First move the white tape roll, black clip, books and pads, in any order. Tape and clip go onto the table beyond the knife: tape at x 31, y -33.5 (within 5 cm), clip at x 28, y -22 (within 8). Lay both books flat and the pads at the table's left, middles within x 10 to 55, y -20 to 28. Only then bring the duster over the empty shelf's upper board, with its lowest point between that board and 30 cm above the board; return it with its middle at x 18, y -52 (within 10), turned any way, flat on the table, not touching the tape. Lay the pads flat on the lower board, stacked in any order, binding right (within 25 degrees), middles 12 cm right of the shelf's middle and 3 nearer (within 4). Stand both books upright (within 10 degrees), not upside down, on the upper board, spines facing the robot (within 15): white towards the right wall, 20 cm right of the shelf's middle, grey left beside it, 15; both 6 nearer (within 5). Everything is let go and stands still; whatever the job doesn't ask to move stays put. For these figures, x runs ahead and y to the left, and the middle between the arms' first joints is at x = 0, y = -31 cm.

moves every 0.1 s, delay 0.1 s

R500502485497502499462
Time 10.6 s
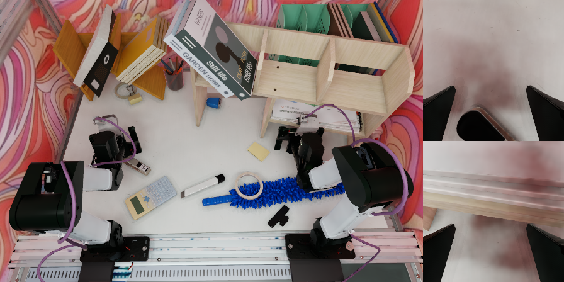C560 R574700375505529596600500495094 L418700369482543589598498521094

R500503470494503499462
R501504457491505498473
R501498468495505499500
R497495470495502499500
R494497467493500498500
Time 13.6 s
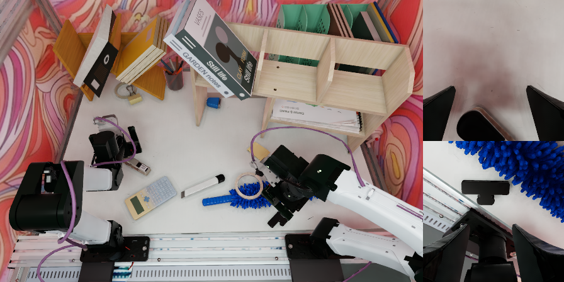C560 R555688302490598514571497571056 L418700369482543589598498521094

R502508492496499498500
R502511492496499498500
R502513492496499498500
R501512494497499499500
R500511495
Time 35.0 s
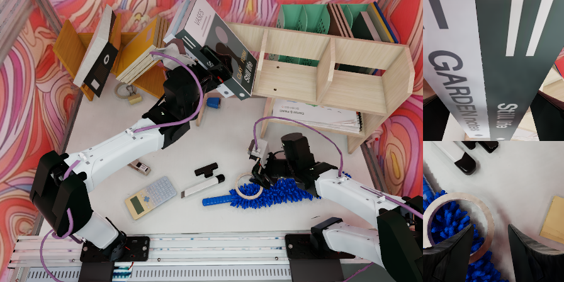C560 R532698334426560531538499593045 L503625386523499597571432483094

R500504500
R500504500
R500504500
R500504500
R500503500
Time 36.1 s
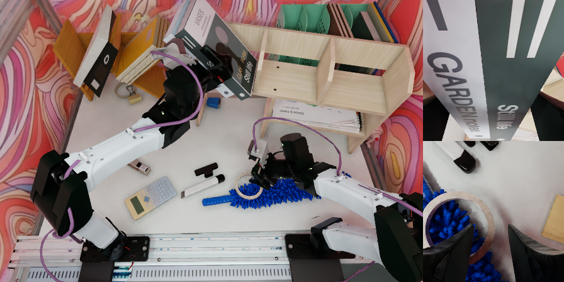C560 R532700334426561530538500593034 L503625386523499597571432483083

R500499500500500499466 L499501500500500500460
R500500501500500499489 L499501500500499500460
R500500501500500499490 L499501500500499500460
R501500501500500499490 L499501500500499500460
R502496498498501499490 L496486498501498499490
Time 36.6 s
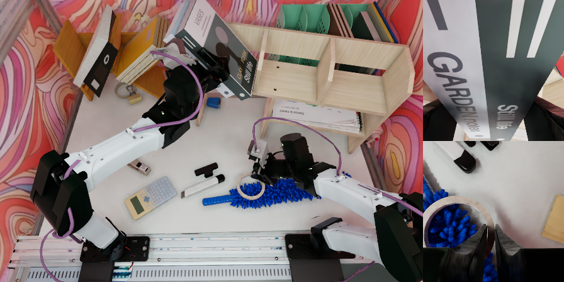C560 R532700334426561530538500593011 L503625386523500597571432483072

R504493495496501498490 L493471495502497498490
R503492494496501498490 L493469495502497498490
R502487499498502499490 L489460486505497495490
R500483505 L486450477508496492490
R499479510502504500490 L482440468511496490490
R498480511502504500490 L481440471512495489490
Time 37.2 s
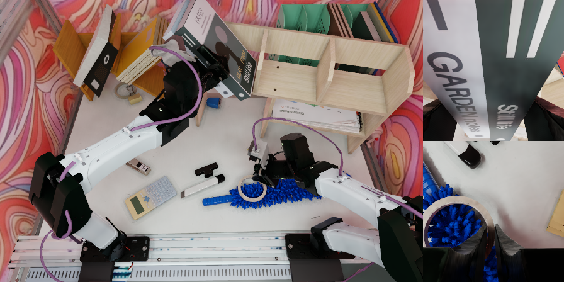C560 R533699332427563528538503593011 L502623385522504597572432486072

R498482516503506501490 L479443464512495488490
R497483520503508501490 L478450457512495488490
R496483524504509501490 L479460452510496489490
R494484527504509501490 L481465448509497488490
R494486530504510502490 L482467449508498487490
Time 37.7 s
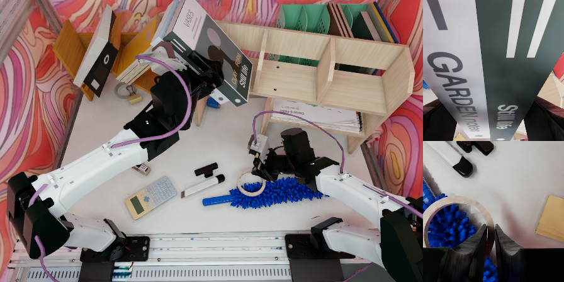C560 R532695336428562532541501591011 L497617372520501598571431486072

R494488530504510502490 L481471450506498486490
R493489531504510502490 L480481453503500482490
R492489533504511502490 L478490456499502477490
R492488529504509502490 L481491469500501479490
R492488530504510502490 L480499479497501476490
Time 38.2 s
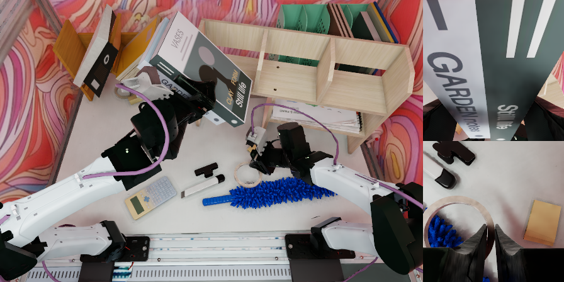C560 R531696343431562538548501587011 L493617355522501597566426486072

R491488531504510502490 L481504486495502473490
R490489534504511502490 L477513491493503470490
R490490536504512502490 L473517495492503469490
R490490536504513502490 L472514499493503467490
R490489537504513502490 L474511500494503467490
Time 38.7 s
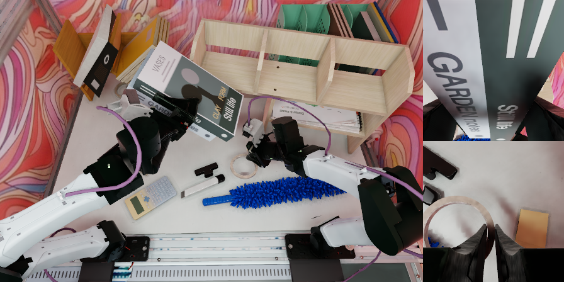C560 R529697352435562544557501582011 L482631351523512597547412500072

R490489537505513502490 L477508500495504467490
R490488537505512502490 L479504500496505467490
R490489536505512502490 L480502501499505468490
R489490535505511502490 L480500503501505470490
R490491531505510502490 L482500506505505473490
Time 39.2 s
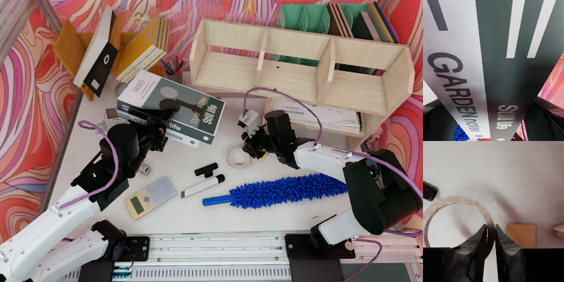C560 R527698361440563550565500576011 L468648353524525594523405520072

R490493528505508503490 L484495510509504475490
R492491522505507503490 L495479508514504479490
R492492520505505503490 L500476512518504483490
R492493518505504502490 L503478517521503487490
R492492517505504502490 L504475515521502489490
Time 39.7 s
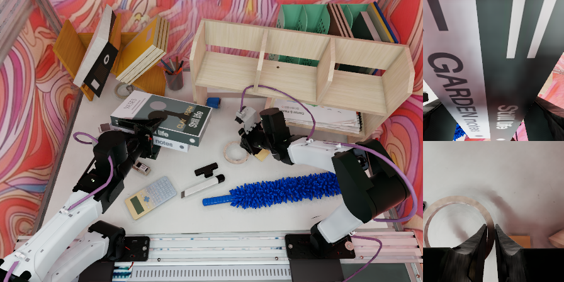C560 R526701365442562553568500573011 L462662356528529592508404528072

R493494515505504502490 L501484517520499491490
R493494514505503502490 L502484518521499493490
R493493513505503503490 L503476518522499493490
R494496511504503502490 L503482518521499493490
R495498510504503502490 L503482518522499493490
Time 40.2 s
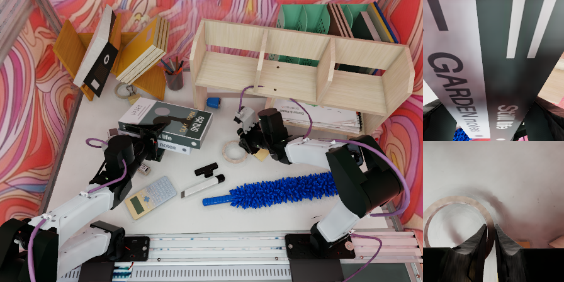C560 R525702367442562554568500573011 L462675360526532591508405531072

R496500508503503502490 L504486519521499493490
R497503507502503501490 L503491517518499494490
R498506504501503501490 L503485514517499495490
R499508503501503500490 L503478515518499494490
R499510501 L502475514518499494490
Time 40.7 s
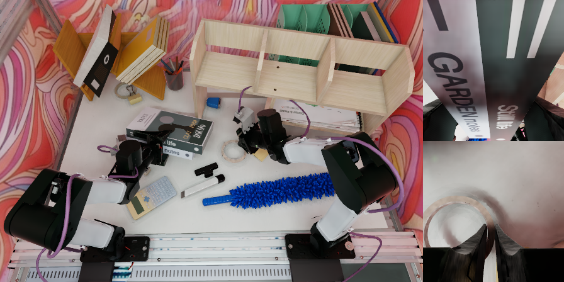C560 R524704368442561554568499573011 L462690363525536590509407535072

R500511500500503500490 L502478514517499495490
R500508500 L501480509514499496490
R499503501501503500490 L500480506512499497490
R499500502501503501490 L499484502508499498490
R499499502501503501490 L498487500507499498490
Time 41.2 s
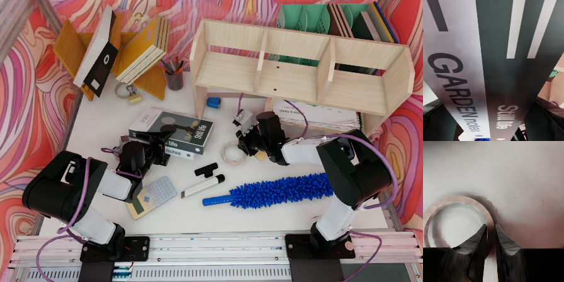C560 R524707368442561554568500573011 L463694365525535590509406534072

R500500502501503500490 L498490499506499499490
R500500501501503500490 L498493498504499499490
R500500501501503500490 L498496498503500499490
R500500501501503500490 L498499496502500500490
R500500501501503500490 L497501496
R500500501500503500490 L497502496501499500490
L497502496
L497501496
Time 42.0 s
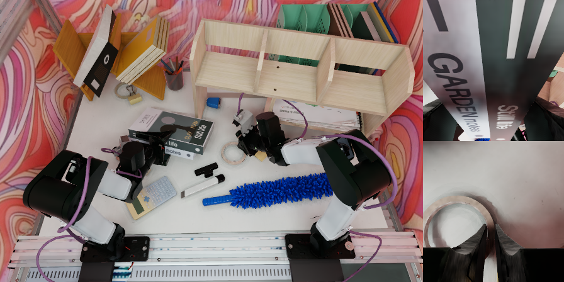C560 R524707367443561555569499573011 L463694365526535590509406533072

L497501495
L497501495
L497501495
L497501495
L497501495
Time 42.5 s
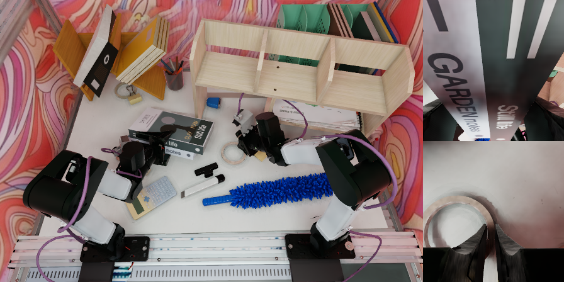C560 R524707368444561555570500572011 L463694365526535590509406533072

L497501496
L498501497
L498501498
L498501499
hold
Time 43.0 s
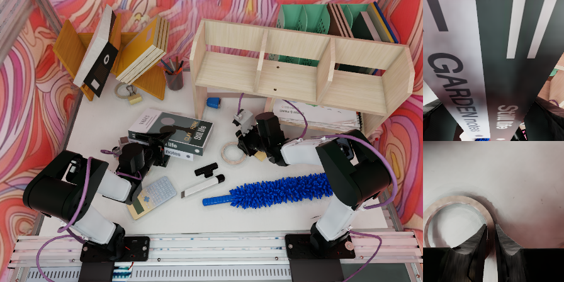C560 R524707368444561555570500571011 L463694364526534590509406533072

hold
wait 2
R500501498499500500540 L498509496492500503523
R502503495498499499540 L498517493484500505523
R505498492496500498540 L498521493478500506522
R508493488495501497522 L498525493473500507500
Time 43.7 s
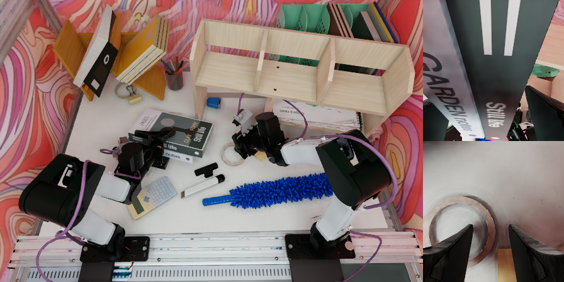C560 R524707368444561555570500571051 L462695363525540588511408538093

R510479484494502497519 L499519498476500506500
R510462483496504498511 L501510501481500505500
R508465488498504499500 L501504500487500503500
R496465488500505500500 L502495504495500501500
R486469487500506501500 L503487508501500499500
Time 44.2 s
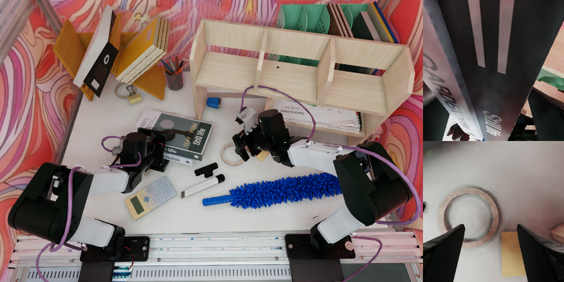C560 R526699363446563555572500570069 L462700363522558579516418556093

R486477488499506501500 L504484510503500499500
R480477487501506502500 L504484510503500499500
R476479488502507503500 L504485510503500499500
R471483485502506503500 L504485510503500499500
R466484481502505504500 L504484510504500499500
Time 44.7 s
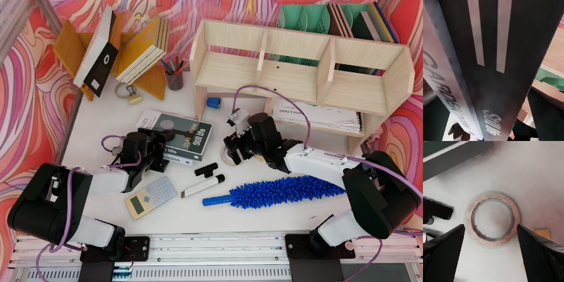C560 R516695355446563556573502568069 L462700362522559578516419556094

R468483481502505504500 L504485510504500499500
R469482483503506504500 L504485510504500499500
R467482483503506505500 L504484510504500499500
R465482484503506506500 L504485510503500499500
R465484485503506506500 L504484510504500499500
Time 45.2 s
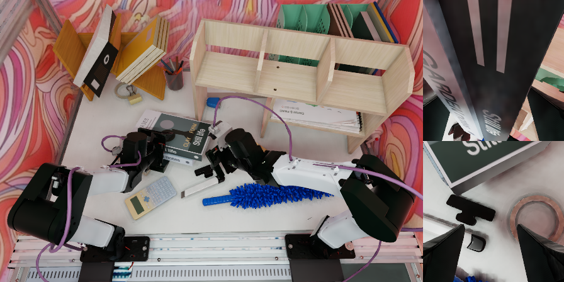C560 R502693343444562556573503569069 L462700362522559578516419556094

R463488487502505505500 L504484510504500499500
R461492489502505504500 L504484510504500499500
R460495490502504504500 L504484510504500499500
R458497494502504504500 L504484510504500499500
R457498498502503504500 L504485509504500499500
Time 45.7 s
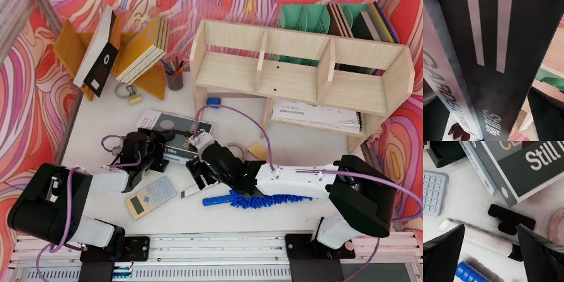C560 R488693335442559556572505569069 L462700362522559578516419556094

R458498502502503503500 L504486509504500499500
R470496505502503503500 L503489507503500499500
R476497508502502502500 L502492505
R480499511 L502493504
R480501512 L502493504
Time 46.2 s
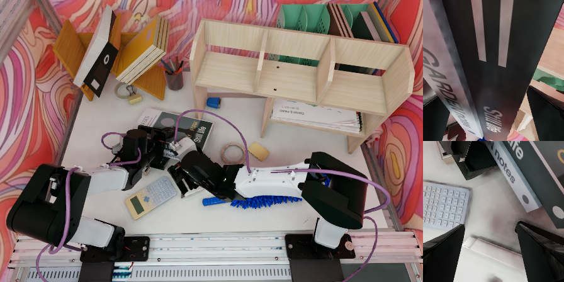C560 R475695334441558555571506570069 L462698364522558579516419556094

R481502511502501501500 L502493504
R485501509 L502493503
R488497507 L502493503
R492496508 L502494503
R495496510 L502495503
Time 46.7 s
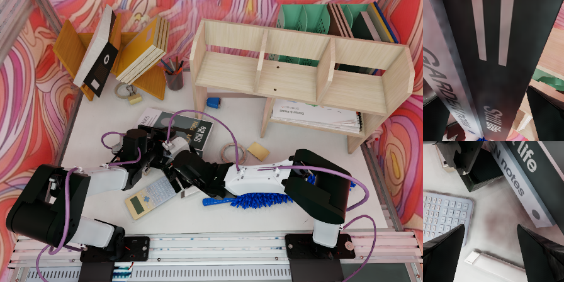C560 R471698336441559555571506570069 L462698364522558579516418556094

R497498512502501500500 L502495503
R499500513 L502495503
R499500514 L502495503
R499498512 L502495503
R499496512 L502495503
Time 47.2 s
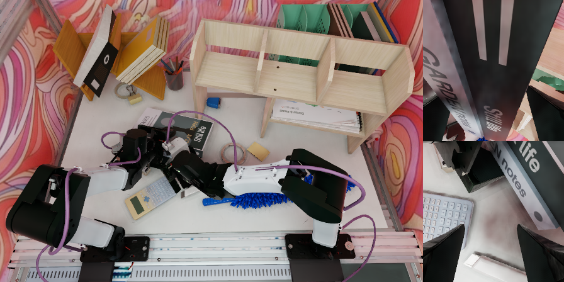C560 R470699336441559556572506569069 L462697364522558579516418555094

R498495509 L502495503
R497495508 L501496502
R498495508 L501497502
R498495508
R498495508
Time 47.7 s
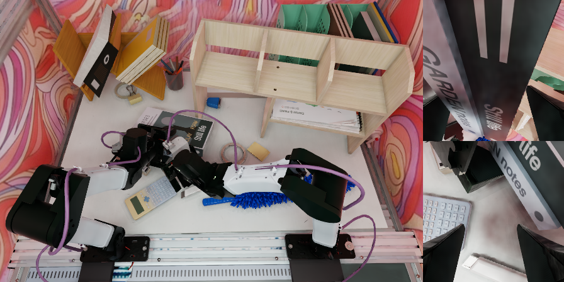C560 R471699337441558556572506569069 L462697365522557579516418555094

R498495508
R498495508
R498496507
R498498505
hold
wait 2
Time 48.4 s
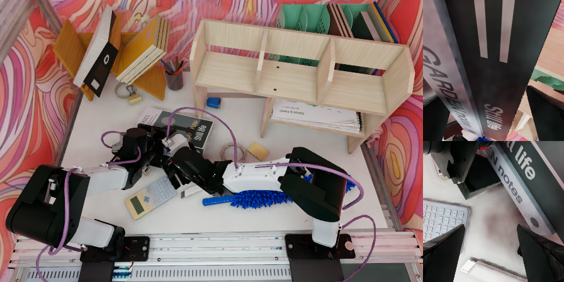C560 R470698339441557557572505569069 L462696365522557579515418555094

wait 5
L498505493493500502500
L496510485485500504500
L495508483485500504500
L495509480486500504500
L495512477489501502500
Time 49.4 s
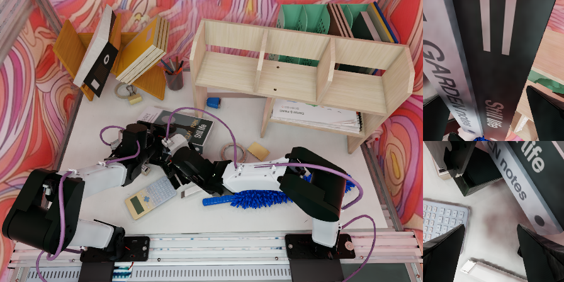C560 R470698339441557557572505569069 L462694365520560578516420558094

L495514476491501502500
L495516474492501502500
L495518471492502501500
R503502500499501499500 L493527463489502502500
R505504500499502498500 L492537456486502503500
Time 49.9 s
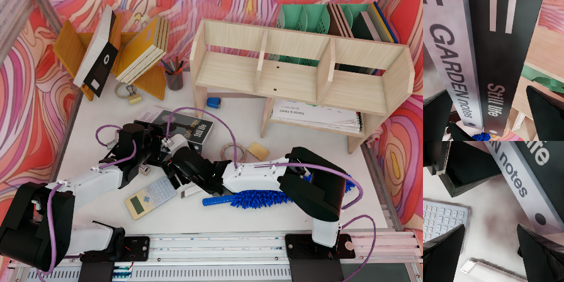C560 R470698339441557557572505569069 L460690363519559578515419557094

R506499495499502496500 L492532451483504504500
R508494490499502494500 L492523449482506505500
R514481488503501492500 L491503455484510506500
R521469489507500490500 L489494458484514508500
R533456494512498489500 L480490470486518510500
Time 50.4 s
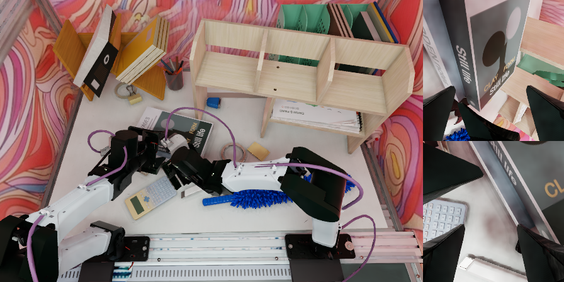C560 R472698338444561557572502569069 L458685354521560577516420558094

R542445502516498489500 L471488480488520512500
R549451510517498488500 L466500483488521512500
R554467512516499486500 L468509483488522512500
R557485512514500483500 L474515483488522510500
R558495512513501482500 L475516483488521508500
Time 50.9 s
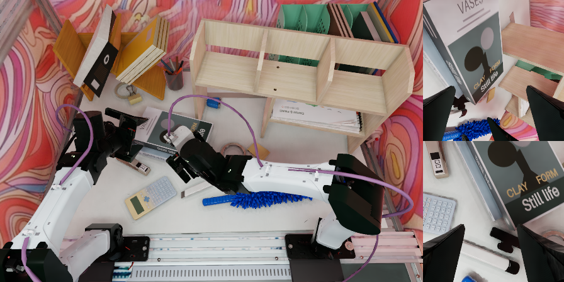C560 R483678340446553565568483571069 L441670358520561577533422553094

R556495512513501483500 L474511484490520507500
R554490512514501484500 L473508486492520506500
R553489513514501485500 L472507486493519505500
R552491514514502485500 L474508486493519504500
R552494513513502485500 L475508485493519502500
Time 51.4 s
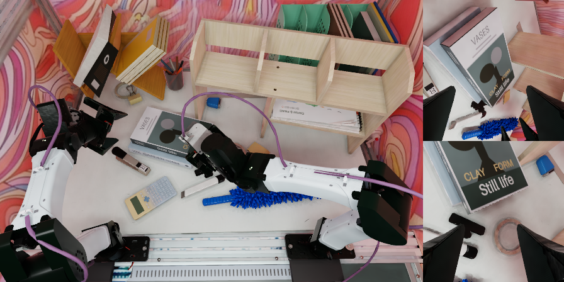C560 R497674345453551572564464567069 L426665361521562576546426548094

R550498513513502485500 L475507485494518501500
R549498513513501486500 L475507486495517500500
R547498513514501486500 L475506486496517500500
R535497509511501490500 L490510485495515498500
R535498509511501489500 L490509487495513497500
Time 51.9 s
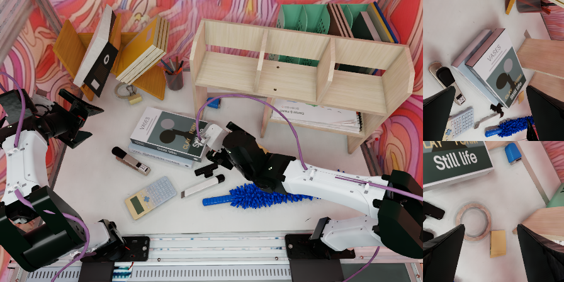C560 R515673351462547580556443560069 L406660363521562576559431541094

R539499510512501488500 L489509488495511496500
R542502510511502488500 L485507490496509495500
R546503511512503487500 L490510491495506494500
R545501511513502486500 L503513490494504492500
R542502509512502487500 L512514490493504491500
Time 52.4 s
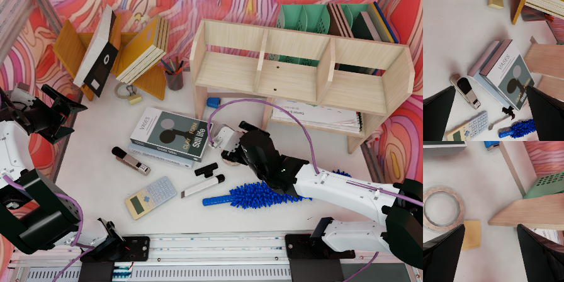C560 R526674356469543585549431553069 L397658364519562576564433538094

R544502508512502486500 L514514489494504490500
R544501508513502485500 L514514489494504490500
R541502506512501486500 L514515489493504490500
R543502505511501485500 L514515489493504490500
R543500503511501485500 L514515489493504490500
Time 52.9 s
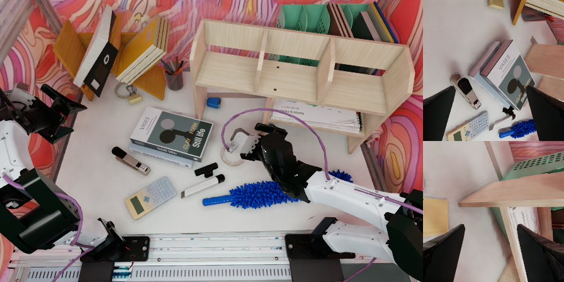C560 R543676360479537590536417543069 L397658364519562576564433538094

R539500502511501487500 L514514489493504490500
R540501499510501486500 L514515489493504490500
R540502497509501486500 L513513490494504491500
R539502496509501487500 L512511490495503492500
R540501493508502487500 L512510491495503492500
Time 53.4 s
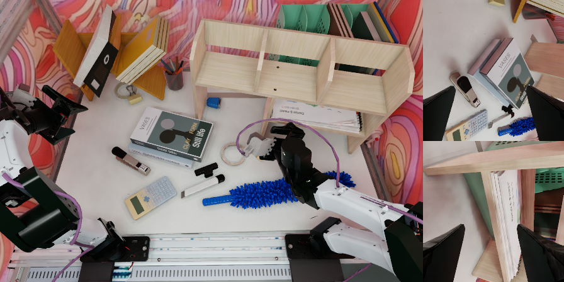C560 R560677361491531595522408532069 L397659364521563575563433539094

R536502491508502487500 L512510491495503492500
R533502490507502488500 L512511490495503492500
R523502492505501491500 L511510491495503492500
R518500492504501493500 L511510491495503492500
R514500492504500494500 L512510491495503492500
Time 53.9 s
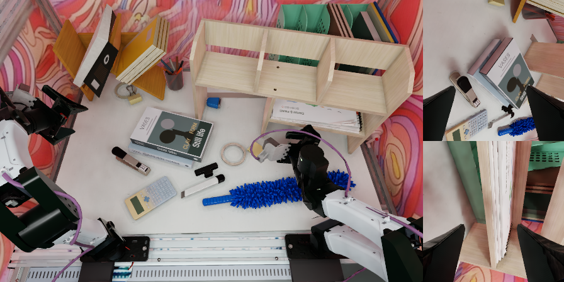C560 R574677360500525597510404525069 L398659364521563575563433539094

R515502491504500495500 L511510491495503493500
R514505491503501496500 L511510490495503493500
R511505491502500496500 L511510490495503492500
R508504492502500497500 L511510490495503492500
R509503492502500497500 L511510491495503493500
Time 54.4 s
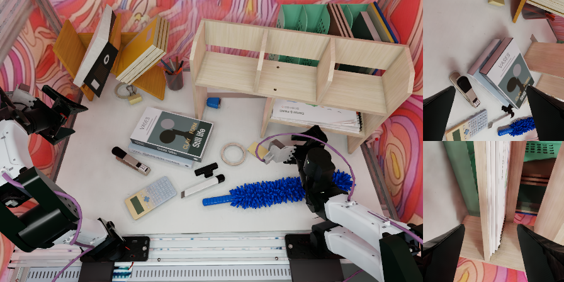C560 R580676359504522597504402522069 L398659364521563575563433539094

R509504492 L511511491495503493500
R509506491501500498500 L511511491495503493500
R505506492 L511510491495503493500
R501508493 L511510491495503493500
R499508494 L511511490495503493500
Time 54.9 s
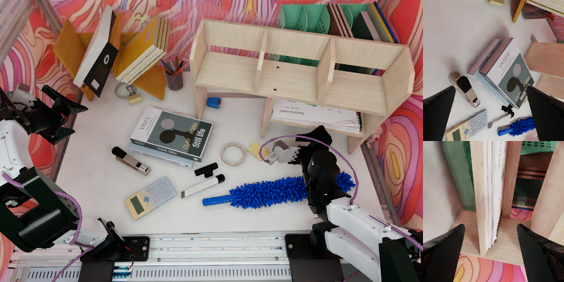C560 R583675358506520598501402520069 L398659364521563575563432539094

R500508494 L511511490495503493500
R500509494 L511510491495503493500
R500509493 L511511491495503493500
R500509493 L511511491495503493500
R500509493 L511510491495503493500
R500509493 L511511490495503493500
R500509493 L511511491495503493500
R500509493 L511510491495503493500
R500509493 L511511491495503493500
R500509493 L511511490495503493500
R500509493 L511511491495503493500
R500508495 L511511491495503493500
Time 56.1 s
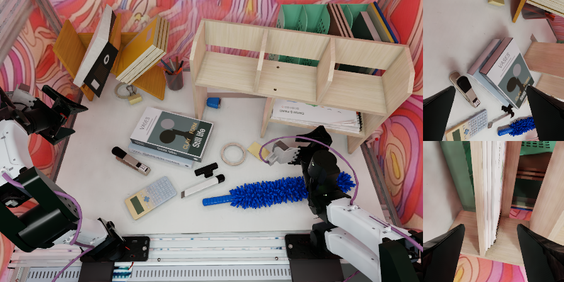C560 R583676357506520598501402520069 L398659364521563575563432539094

R499504497 L511510491495503493500
L511511490495503493500
L511511491495503493500
L511511490495503493500
L511511491495503493500
L511511491495503493500
L511511491495503493500
L511511491495503493500
L511511491495503493500
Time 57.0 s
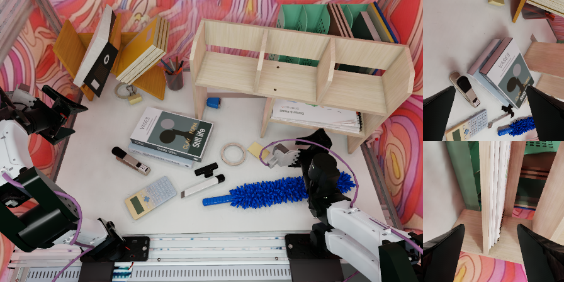C560 R583677357506520598501402520069 L398659364521563575563432539094

L510510491495503493500
L508509492496502494500
L506507494497502496500
L503504496
L502504496
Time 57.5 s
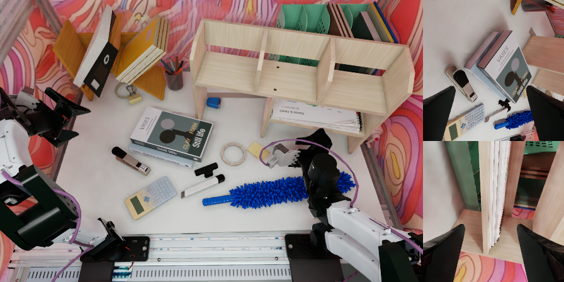C560 R583677357506520598501402520069 L400661362526564573560431540094

L502504497
L501504497
L501503497
R500494514503498500500 L501503497
R499488528507496500500 L501503497
R498486531507495500500 L501503497
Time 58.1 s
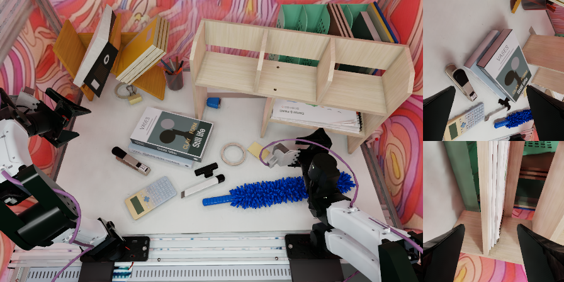C560 R583677357505519598502402519069 L400661362526564572560430540094

R501485539506496499500 L501503497
R502477544508497499500 L501503498
R506478551508498498500 L501503498
R508487551504499497500 L501503499
R509492548503499497500 L501503499
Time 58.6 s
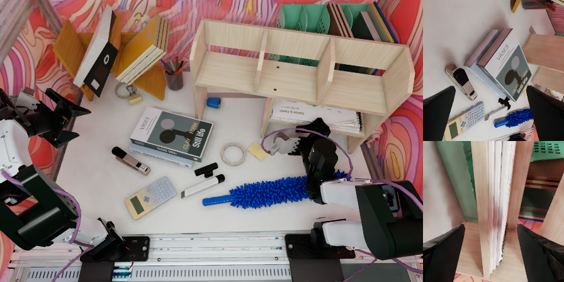C560 R586681372504522598503402521069 L400661362527564572560430539094

R509492548502499498500 L501503499
R507502534500500498500 L501503499
R506512521497500499500 L501503499
R503520508495500499500 L501503499
R502523504494500499500 L501503499
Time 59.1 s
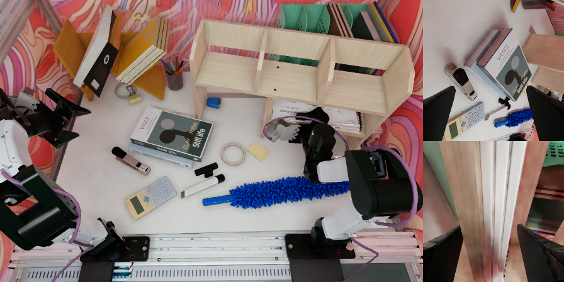C560 R589684382505524597503403524069 L400661362527564572560430539094

R502524503494500499500 L501503499
R502533500491500499500 L501503499
R502538495488501499500 L501503499
R502543489485501499500 L501503499
R501543480484502499500
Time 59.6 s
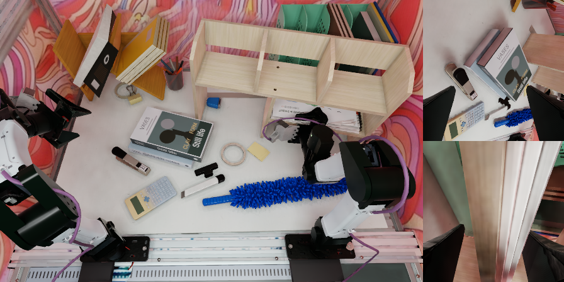C560 R589685383505521598503402520070 L400662361527564572560430540094

R500543472484502499500
R500543465483502499500
R498543461482502499500
R497544459481502499500
R497545459481502499500
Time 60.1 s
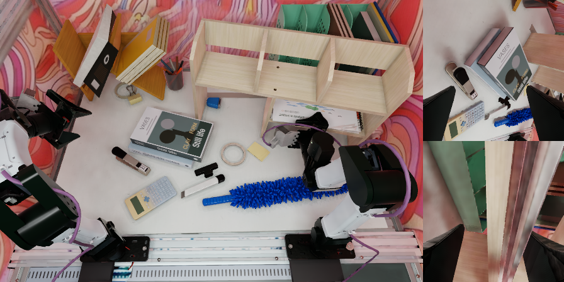C560 R588685377505519598503402519071 L400662361527564572559430540094

R497543462481502498500
R498540464481502498500
R498528474485501498500
R499517482489501498500
R501509489492501498500
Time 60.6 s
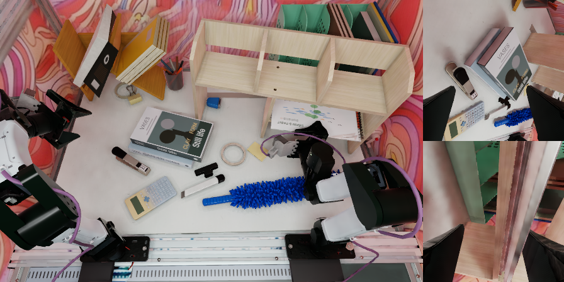C560 R586685368504521598502402521071 L400662361527564572559430540094

R501501493494502498500
R500490493496502498500
R499479492498502498500
R498468492500501499500
R497462492501501499500
